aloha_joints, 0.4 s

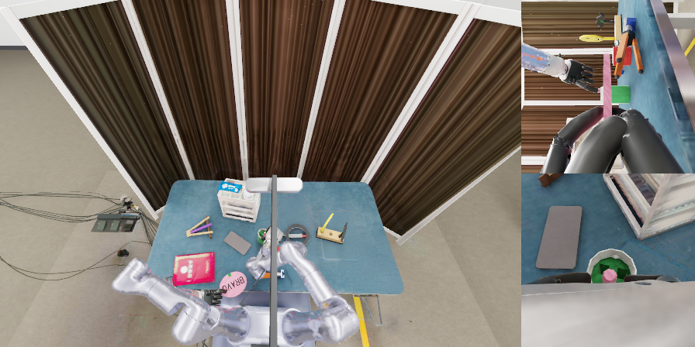R joints 110 -109 17 -74 48 90 -11, 430 7 115, 38 60 -71, 84 -54 0, 33, tips -14 95 116, -32 119 142, -31 74 86, -43 74 67, -58 71 57. L joints -32 -65 15 -104 126 21 205, 143 190 76, 57 -82 0, 0 0 -100, 6, tips 16 99 108, 42 103 136, 34 77 77, 47 83 63, 62 81 51. Camera -63 18 1289, 62 2 -79, 3 -100 0
[-0.556, -1.140, 0.255, -1.811, 2.202, 0.362, 3.576, 0.06, 0.016, 0.099, 0.108, 0.042, 0.103, 0.136, 0.034, 0.077, 0.077, 0.047, 0.083, 0.063, 0.062, 0.081, 0.051, 1.916, -1.909, 0.294, -1.290, 0.842, 1.579, -0.185, 0.35, -0.014, 0.095, 0.116, -0.032, 0.119, 0.142, -0.031, 0.074, 0.086, -0.043, 0.074, 0.067, -0.058, 0.071, 0.057]

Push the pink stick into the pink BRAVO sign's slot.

[-0.556, -1.140, 0.255, -1.811, 2.202, 0.362, 3.576, 0.00, 0.016, 0.099, 0.108, 0.042, 0.103, 0.136, 0.034, 0.077, 0.077, 0.047, 0.083, 0.063, 0.062, 0.081, 0.051, 1.916, -1.911, 0.290, -1.286, 0.836, 1.571, -0.188, 0.00, -0.011, 0.099, 0.107, -0.031, 0.107, 0.138, -0.031, 0.074, 0.086, -0.043, 0.074, 0.067, -0.058, 0.071, 0.057]
